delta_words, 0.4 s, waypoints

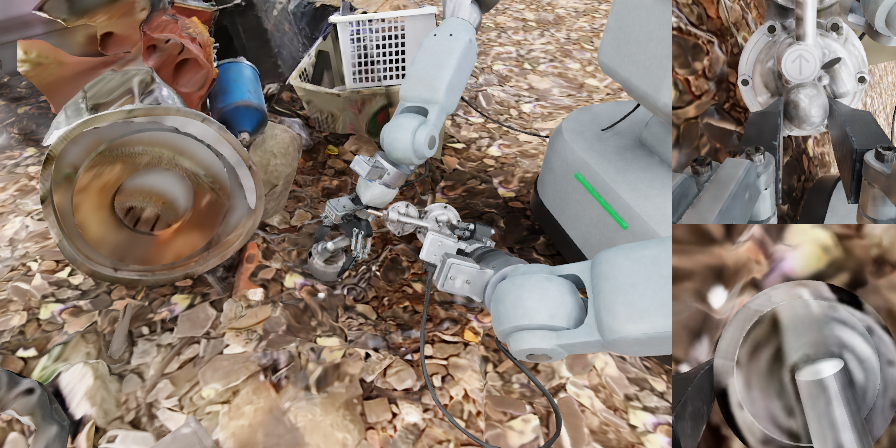R -20 765 824, -52 83 -21, -59 -17 79, 83. L 176 568 675, -13 39 91, 28 -87 41, 21. Camera 792, 0 63 78, 100 0 0

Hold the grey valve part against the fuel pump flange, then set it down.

R tipaway 0 close 41 L close 21
